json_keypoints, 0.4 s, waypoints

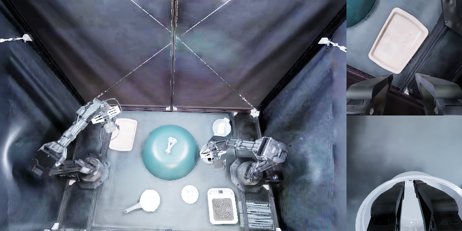R 82 -257 15, -27 -10 -96, -23 97 -4, 11. L 244 350 207, 2 0 -100, -48 88 -1, 36. Camera -213 4 1236, 44 -1 -90, 2 -100 2
{"right": {"points": [114.4, -244.9, 129.3, 85.1, -271.9, 15.1, 78.0, -241.5, 14.0]}, "left": {"points": [241.4, 349.7, 327.1, 230.6, 374.1, 206.8, 257.2, 325.3, 207.4]}}

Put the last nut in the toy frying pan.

{"right": {"points": [109.8, -245.4, 127.2, 80.3, -271.7, 12.9, 73.3, -243.0, 11.9]}, "left": {"points": [241.5, 349.9, 327.2, 230.7, 374.4, 206.9, 257.4, 325.3, 207.5]}}
